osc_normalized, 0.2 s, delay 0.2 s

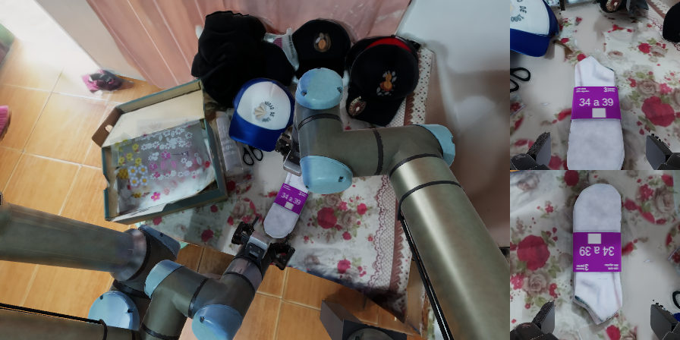R 441 -49 167, -10 3 -99, 28 96 0, 88. L 271 1 127, 67 -19 -72, -28 -96 -1, 87. Camera 200 -47 868, 28 16 -95, 20 -97 -11

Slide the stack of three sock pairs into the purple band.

[0.000, 0.002, -0.004, -0.002, -0.007, -0.001, -1.00, 0.000, 0.000, 0.000, 0.000, 0.000, 0.000, -1.00]
